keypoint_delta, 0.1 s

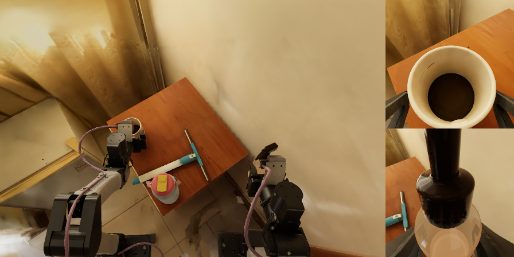R 215 658 159, 0 50 87, 100 0 0, 47. L -240 844 341, -1 54 84, 100 1 0, 89. Camera 927, 1 92 39, 100 -2 0

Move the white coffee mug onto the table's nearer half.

R500500500543500500457500500 L502509515507499500498499503
